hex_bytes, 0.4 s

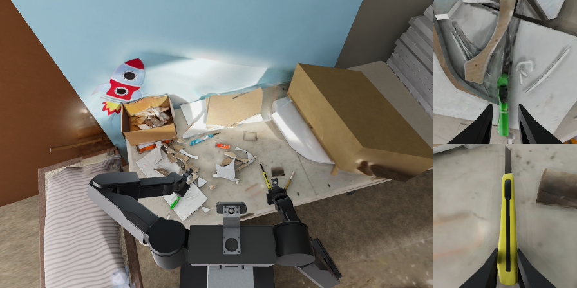R 261 1339 442, -19 71 68, 96 1 26, 19. L -212 1286 418, -1 100 0, 84 1 -55, 27. Camera 1355, -2 88 48, 100 2 0

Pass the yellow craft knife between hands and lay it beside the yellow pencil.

804800802800800800F278067F87FD7F8802806BB8
